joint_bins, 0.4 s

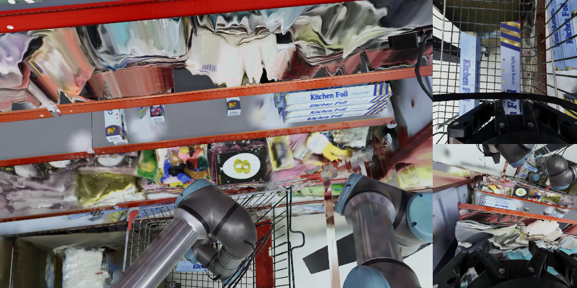R joints 42 -132 94 -76 -68 -34, 321 -391 543, 53 -2 -85, 14 99 7, 87. L joints 25 15 87 -192 -90 47, 298 55 -587, -1 0 -100, 93 -38 -1, 34. Camera 58 162 1226, 32 -16 -94, -45 -89 0

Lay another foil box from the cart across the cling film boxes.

128 128 128 128 128 128 254 130 100 167 117 128 130 0
